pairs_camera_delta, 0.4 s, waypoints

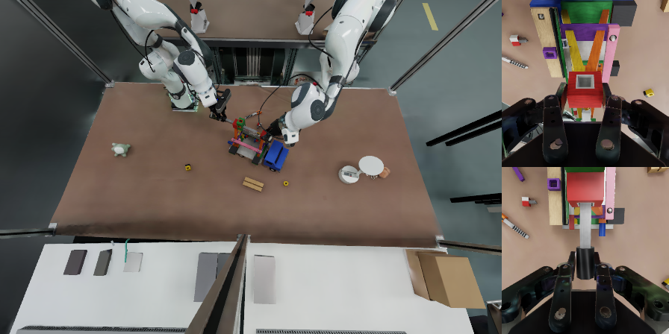R -161 -281 907, 24 38 90, -43 87 -25, 24. L 76 -176 862, -44 7 89, -44 85 -29, 41. Camera 1053, 0 -31 -95

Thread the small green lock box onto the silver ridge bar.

R: position x=+24 y=+10 z=-8 rotation rx=-3.1 ry=-2.3 rz=+0.0 grip=-24 | L: rotation rx=+0.1 ry=-0.3 rz=-0.2 grip=-40
